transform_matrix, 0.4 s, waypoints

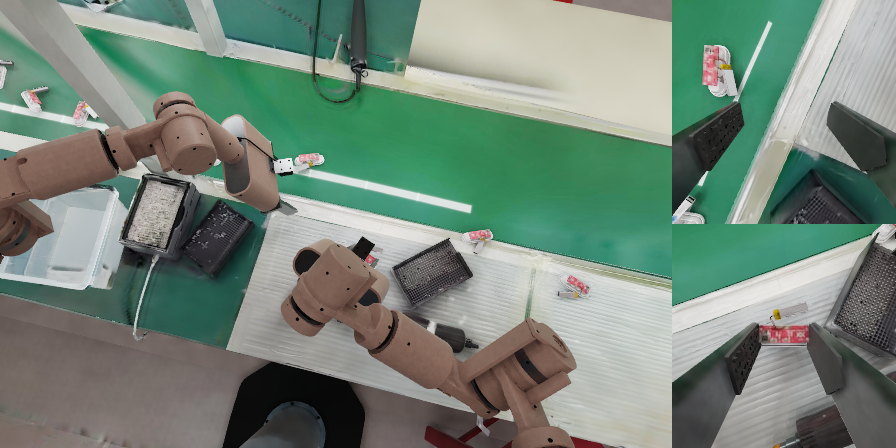R 461 -92 57, 47 -18 -87, -36 -93 0, 43. L 565 88 48, 9 -37 -93, -91 -40 7, 82. Camera 267 -85 881, 29 7 -96, 23 -97 0
right matrix: 0.806 -0.365 0.466 0.461 -0.318 -0.931 -0.179 -0.092 0.499 -0.004 -0.866 0.057; gripper: 0.043
left matrix: 0.396 -0.914 0.087 0.565 -0.841 -0.399 -0.366 0.088 0.370 0.072 -0.926 0.048; gripper: 0.082

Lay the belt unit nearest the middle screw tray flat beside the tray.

right matrix: 0.807 -0.355 0.471 0.461 -0.309 -0.935 -0.175 -0.091 0.503 -0.004 -0.864 0.057; gripper: 0.028
left matrix: 0.395 -0.869 0.299 0.645 -0.774 -0.490 -0.401 0.060 0.495 -0.073 -0.866 0.052
